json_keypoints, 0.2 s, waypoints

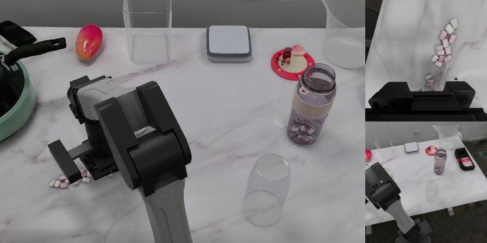R 335 25 17, -1 0 -100, 96 28 -1, 29. Camera -285 103 941, 59 -19 -79, -31 -95 0
{"arm": {"points": [336.2, 25.5, 136.7, 311.1, 18.7, 17.0, 358.4, 32.2, 16.5]}}

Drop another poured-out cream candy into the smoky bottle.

{"arm": {"points": [336.9, 25.6, 131.5, 311.2, 19.0, 11.9, 358.8, 32.4, 11.1]}}
